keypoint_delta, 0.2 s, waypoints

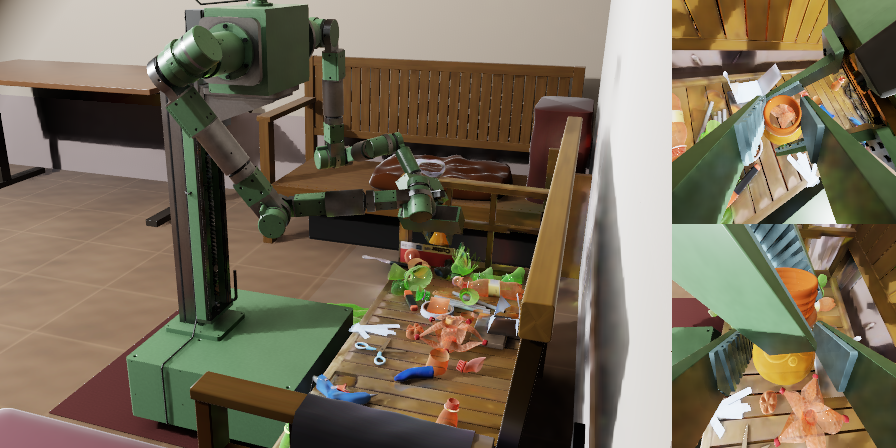R 276 669 1721, 30 72 63, 92 -5 -38, 50. L 280 638 1731, 38 66 -65, -66 -30 -69, 30. Base. Camera 916, 0 34 94, 100 0 0

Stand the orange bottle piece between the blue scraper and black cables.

R501500500502499498494501502 L500501501504500502498498496 B500500500
